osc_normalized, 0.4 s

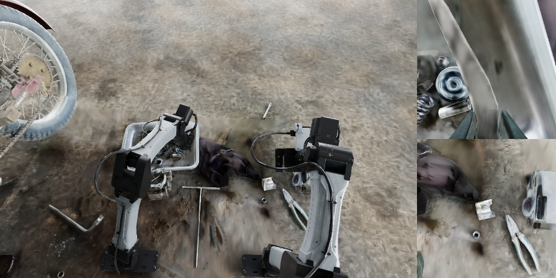R 270 -289 314, 45 3 -89, 3 -100 -2, 98. L 453 93 80, 20 -6 -98, -29 -96 0, 19. Camera -89 -40 972, 55 3 -84, 4 -100 -1

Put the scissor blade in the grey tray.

[0.000, 0.000, 0.000, 0.000, 0.000, 0.000, -1.00, -0.007, 0.002, -0.041, -0.005, -0.002, 0.007, 1.00]
